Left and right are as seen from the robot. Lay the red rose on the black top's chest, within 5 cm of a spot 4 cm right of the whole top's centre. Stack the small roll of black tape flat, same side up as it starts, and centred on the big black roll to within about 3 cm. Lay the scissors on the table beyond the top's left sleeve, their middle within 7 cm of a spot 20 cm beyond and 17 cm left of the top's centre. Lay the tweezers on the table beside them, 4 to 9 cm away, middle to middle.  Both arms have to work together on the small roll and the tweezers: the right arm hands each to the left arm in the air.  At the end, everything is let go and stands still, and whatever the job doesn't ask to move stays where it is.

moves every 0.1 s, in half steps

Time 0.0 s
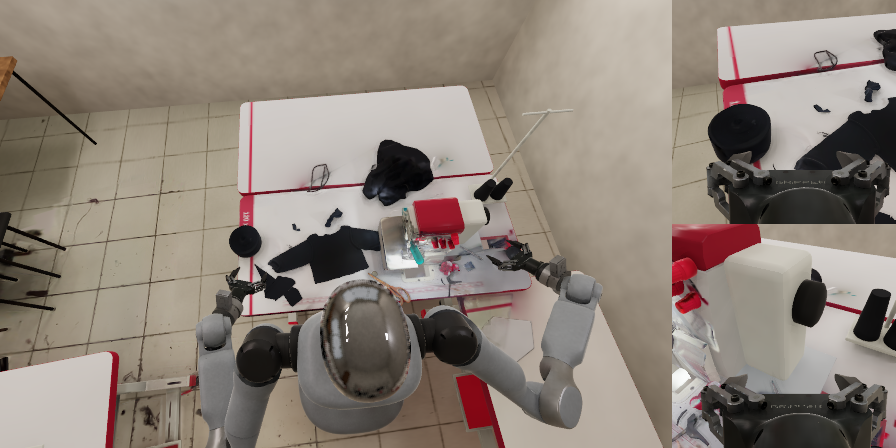C567 R642787348450555567580500560102e629734224 L417785329519558580598496480102e427738181

L518502499500506500500
L536506497500514500500
L558510495502522500493e462468497
L568512495502526500493e454464500
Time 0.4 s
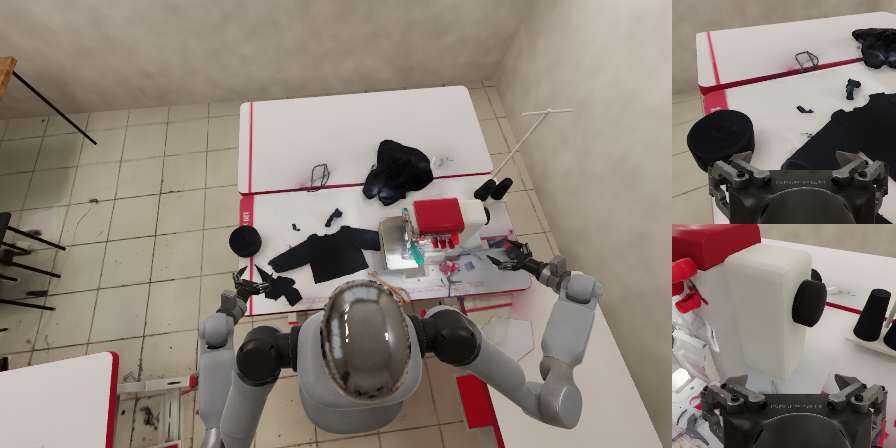C567 R642787348450555567580500560102e629734224 L426786329527556578595497469098e422734181

L571516490500526500491
L572516492500528500494
L574514492500528500493
L570514492502526502495
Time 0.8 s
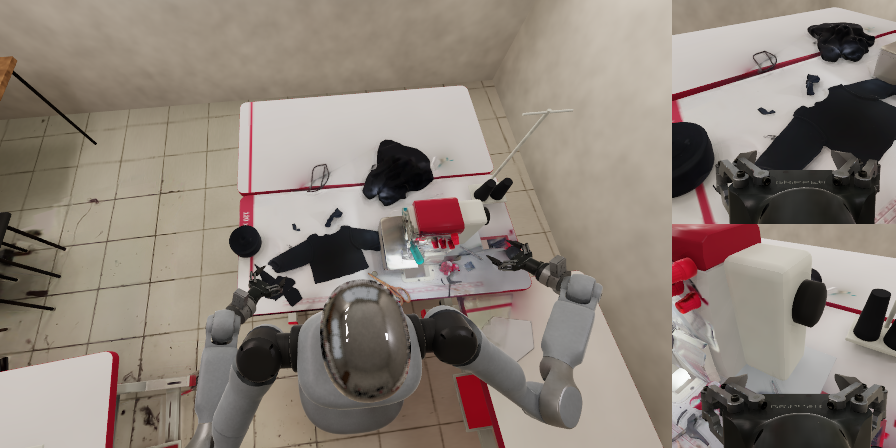C567 R642787348450555567580500560102e629734224 L440789327541556571587498451089e414731183

L572512494502528500493
L574512494502528500495e452500530
L570512494502526500492
L572512494500526500494
